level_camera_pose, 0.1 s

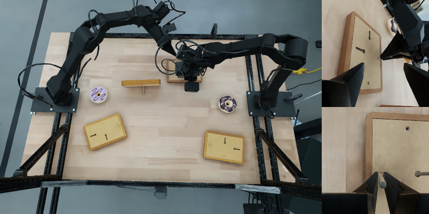R 111 841 419, -26 96 13, 0 -13 99, 7. L 54 789 510, 67 44 -60, -1 -80 -60, 51. Camera 884, -1 95 30, 100 1 0
R528710355474596513500487599007 L514697377567544440499420440051

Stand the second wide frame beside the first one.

R528710353474594523501476597000 L514697377567544440499420440052
